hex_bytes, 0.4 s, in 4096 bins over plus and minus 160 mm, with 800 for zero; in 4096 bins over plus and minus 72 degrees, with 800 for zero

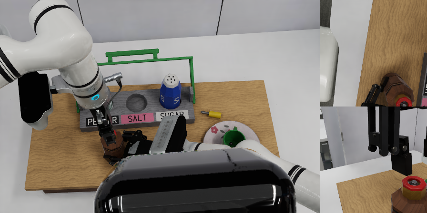R -101 830 366, -84 46 29, 33 1 94, 46. L -106 723 369, 8 99 6, -25 -4 97, 40. Camera 971, 0 87 50, 100 0 0

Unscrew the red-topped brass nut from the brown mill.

7FF8077FD800800800F957FC80087884E837CFF589
